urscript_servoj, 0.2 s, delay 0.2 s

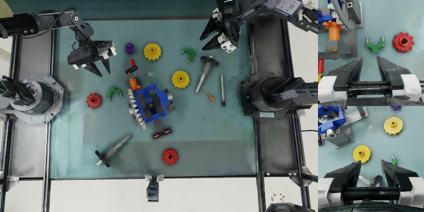R joints -56 -15 39 50 61 -78, 165 -186 184, -20 67 -72, 97 6 -22, 41. L joints 39 -2 35 -38 70 130, 80 178 118, -54 -27 -80, -31 94 -11, 27. Camera -161 -10 797, 16 -2 -99, -2 -100 2
servoj([-0.9723, -0.2642, 0.6834, 0.8734, 1.0608, -1.3538]) # right
rq_move(84) # right
servoj([0.6722, -0.0281, 0.6166, -0.6634, 1.2153, 2.2680]) # left
rq_move(140) # left

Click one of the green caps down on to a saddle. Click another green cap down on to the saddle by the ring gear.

servoj([-1.0779, -0.1885, 0.6895, 0.9445, 1.1187, -1.7705]) # right
rq_move(122) # right
servoj([0.8070, 0.2975, 0.6422, -0.8422, 1.2644, 2.5711]) # left
rq_move(139) # left
